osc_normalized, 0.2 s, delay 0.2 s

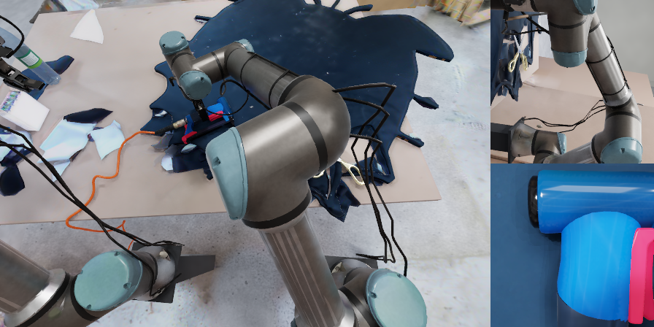R 582 223 39, -2 -2 -100, -88 -48 2, 70. L 432 534 391, -19 -97 -16, 5 -17 98, 88. Camera 70 -23 741, 39 7 -92, 7 -100 -5

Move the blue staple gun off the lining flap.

[0.000, 0.000, -0.005, 0.000, 0.000, 0.000, 0.32, 0.000, 0.000, 0.000, 0.000, 0.000, 0.000, -1.00]
